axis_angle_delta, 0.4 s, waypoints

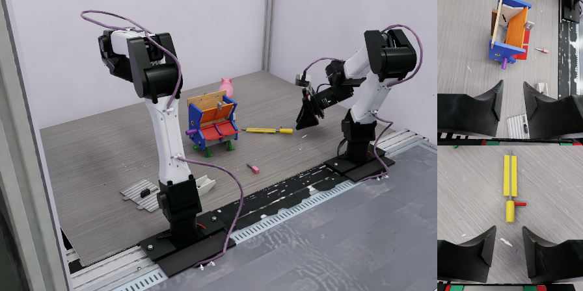R 227 -281 47, 59 61 -53, 72 -70 -1, 43. L 324 140 199, -9 -85 -53, -96 -6 26, 35. Camera -726 720 745, 71 -50 -50, -58 -82 0

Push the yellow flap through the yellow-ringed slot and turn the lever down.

right position: 1.2 0.2 -0.3; rotation: 0.89 0.45 -0.03 2.4; gripper: 4.2
left position: 0.0 0.0 0.0; rotation: 0.33 -0.31 0.89 0.1; gripper: 3.5
